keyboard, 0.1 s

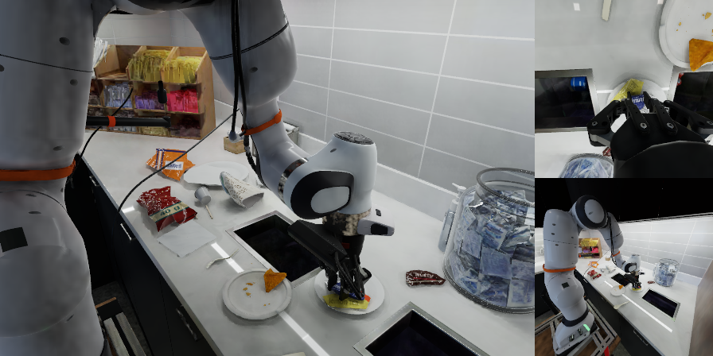R 150 541 560, 0 100 0, -55 0 84, 32. Camera 574, 0 44 90, 100 0 0

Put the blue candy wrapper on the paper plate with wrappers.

> x32
